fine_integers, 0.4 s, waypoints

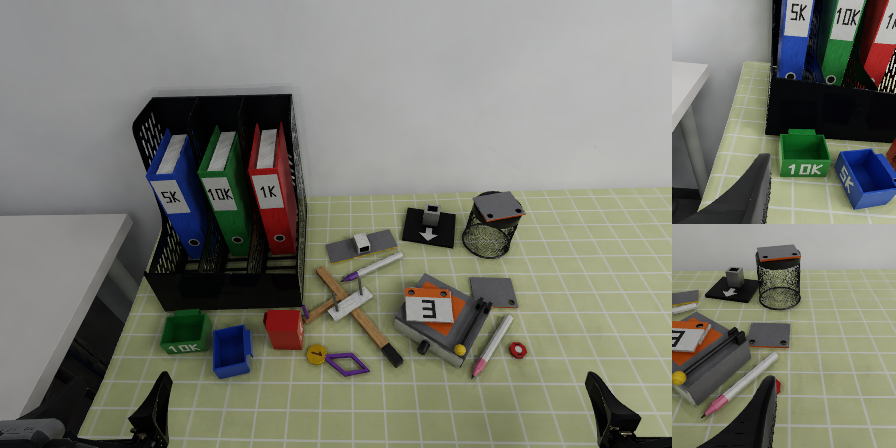R 171 -299 143, 93 0 -36, 0 -100 -1, 100. L 172 293 156, 96 -2 -29, 0 -100 9, 100. Camera 23 24 591, 67 4 -74, 0 -100 -5
17143,-29892,14277,-25849,106,-17787,9980,17193,29349,15607,24645,887,18270,9980

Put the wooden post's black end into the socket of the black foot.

18039,-28289,17117,-26601,-868,-15716,4382,17193,29349,15607,24645,887,18270,9980
